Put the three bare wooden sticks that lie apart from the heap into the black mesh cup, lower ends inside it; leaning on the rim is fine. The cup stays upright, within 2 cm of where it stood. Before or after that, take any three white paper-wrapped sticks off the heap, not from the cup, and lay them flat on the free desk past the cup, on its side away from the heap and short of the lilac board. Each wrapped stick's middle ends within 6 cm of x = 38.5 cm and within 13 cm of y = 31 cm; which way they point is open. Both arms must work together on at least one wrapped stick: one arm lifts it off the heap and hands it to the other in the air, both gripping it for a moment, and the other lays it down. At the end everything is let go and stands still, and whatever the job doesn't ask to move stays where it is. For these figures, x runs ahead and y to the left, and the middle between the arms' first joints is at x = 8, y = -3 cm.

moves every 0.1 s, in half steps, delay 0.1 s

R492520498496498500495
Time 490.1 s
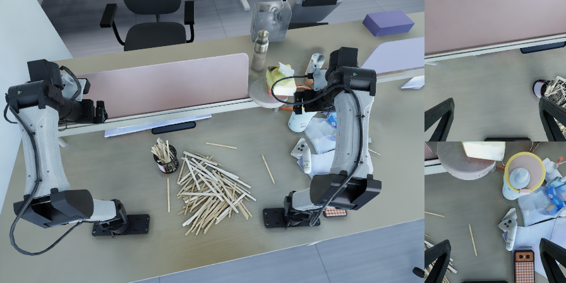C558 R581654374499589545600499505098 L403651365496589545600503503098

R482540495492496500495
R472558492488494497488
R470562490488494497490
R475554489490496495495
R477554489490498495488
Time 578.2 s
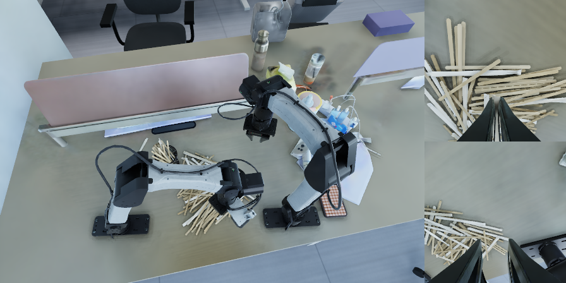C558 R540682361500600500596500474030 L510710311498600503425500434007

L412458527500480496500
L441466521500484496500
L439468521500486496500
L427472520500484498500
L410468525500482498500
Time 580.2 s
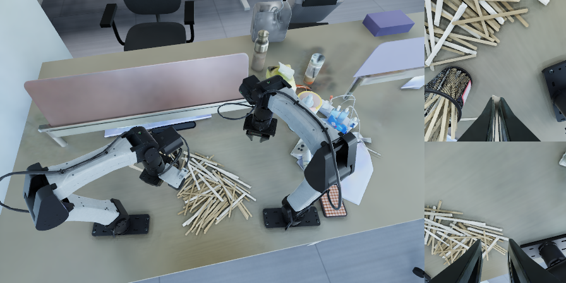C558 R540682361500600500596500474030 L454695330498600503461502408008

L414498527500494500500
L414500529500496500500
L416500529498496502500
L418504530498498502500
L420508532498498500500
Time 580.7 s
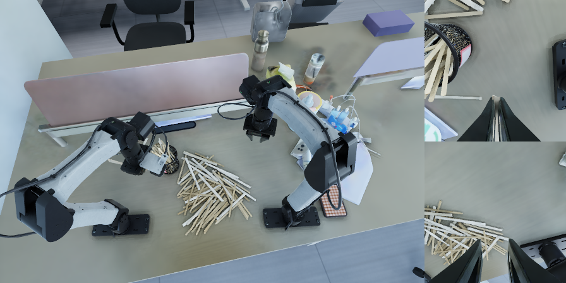C558 R540682361500600500596500474030 L437694339498600503473503404008

L424510536498498500500
L430518540498498500500
L433520548500498500500
L435518550502496500500
L441520555502494500500
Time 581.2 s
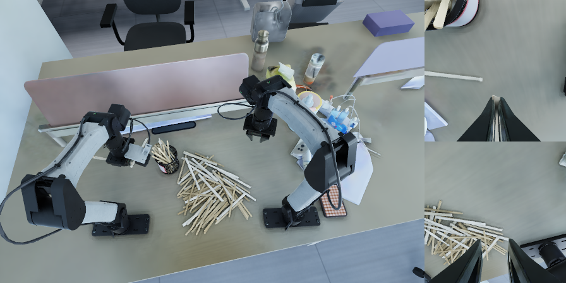C558 R540682361500600500596500474030 L422698347497600500484500401008

L446522563504494500500
L450524563504492500500
L457530562504492500500
L460534564504490498500
L464536564504488498500
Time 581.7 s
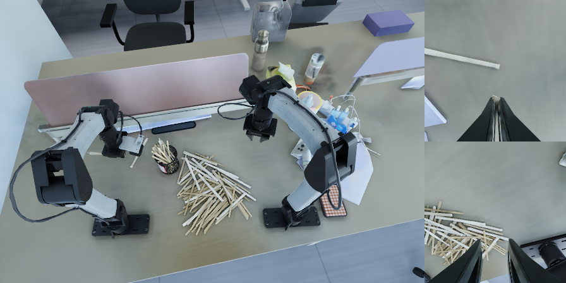C558 R540682361500600500596500474030 L412706360496600500492500400008

L469540558504488498500
L475540551504490498500
L478536543502490498500
L482524533502490498500
L487518525504492498500
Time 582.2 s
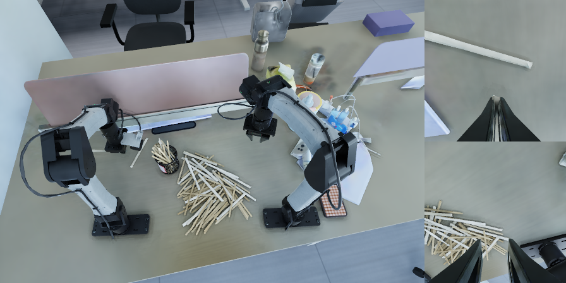C558 R540682361500600500596500474030 L407716369497600499498499400008

L489516519506494500500
L489518515504494500500
L490518507500494498500
L490520501
L490518501
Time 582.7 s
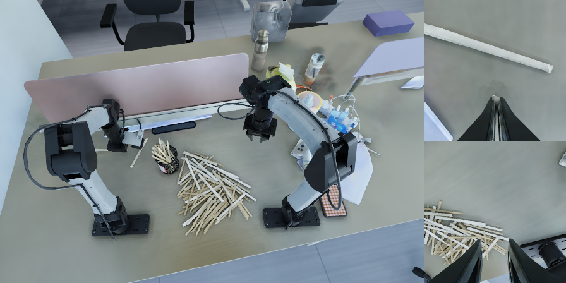C558 R540682361500600500596500474030 L407720373496600501500501400008

L492518500
L492520498
L494518494
L495514490
L495510488
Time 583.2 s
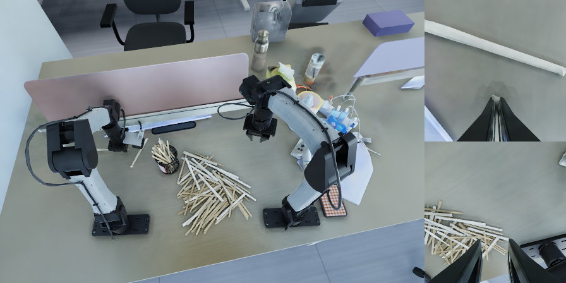C558 R540682361500600500596500474030 L406723375496600502500502400008

L495508490
L495508490
L495508490
L496506492
L498502496
hold
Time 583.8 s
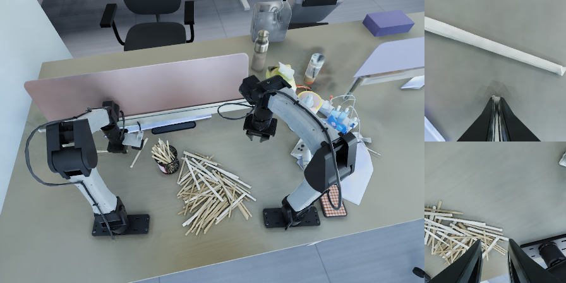C558 R540682361500600500596500474030 L405724374496600501501501400007

hold
L502500500500498500520
L502500500500498500520
L502500500500500500511
hold
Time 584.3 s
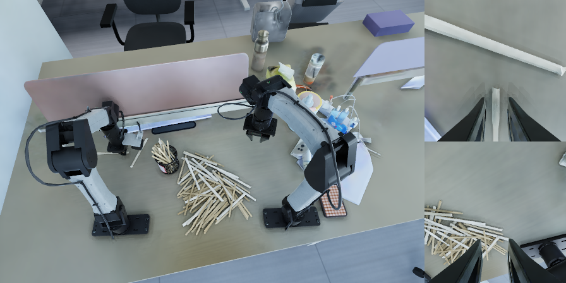C558 R540682361500600500596500474030 L405724374497600501502501400027

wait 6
L500490500
L500480500
L500460500
L502440502
L504414502510504501500
L506396500516506503500
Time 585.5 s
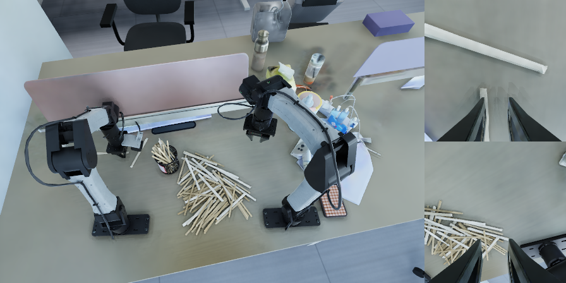C558 R540682361500600500596500474030 L406721370498600495502495400027

L515388477516514501500
L522390459514522501500
L537396442512528501500
L550404431512532501500
L558426433510532501500
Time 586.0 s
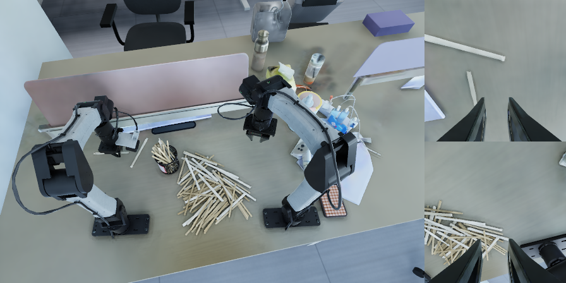C558 R540682361500600500596500474030 L410702360497600498494498400027

L560446437506528500500
L557460441504524500500
L561470443502520500500
L567474446502516500500
L569478448502514500500
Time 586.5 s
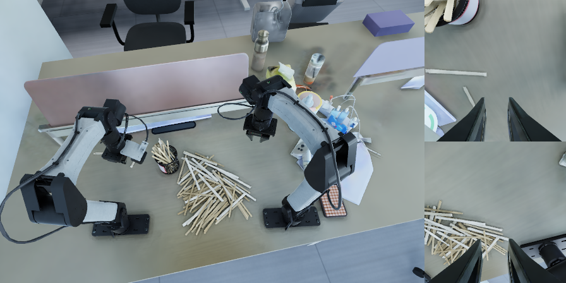C558 R540682361500600500596500474030 L423693347497600502474501403027

L544486464502506500500
L546488466502504498500
L556492463502506500500
L571492454502510500500
L546492466
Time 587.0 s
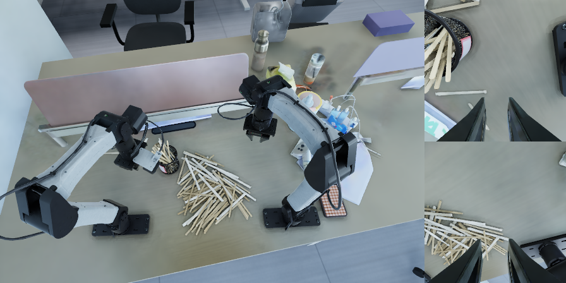C558 R540682361500600500596500474030 L436691340498600502462501407027

L546496468500502500500
L556498469500506500500
L572500464500510500500
L551500477
L555500483502502498505
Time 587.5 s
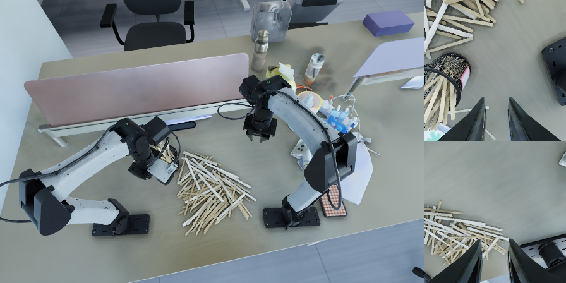C558 R540682361500600500596500474030 L449692332496600501453499412027

L569500486504506496505
L583502483504512496500
L563494491506506494500
L564492494506506492500
L575494492506508492500
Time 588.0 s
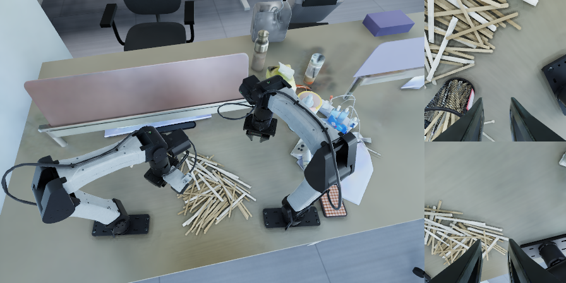C558 R540682361500600500596500474030 L460696328495600500446498416032

L591500487504512494500
L567496492504508496500
L566496494504508494500
L579496492504510492500
L593502489504514492500
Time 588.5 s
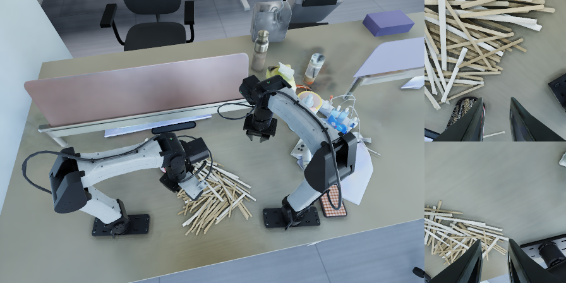C558 R540682361500600500596500474030 L473699325495600501439498421032

L569500492502510494500
L568500494502510494500
L578500494504512492500
L595508491504516492500
L569502492502512494500
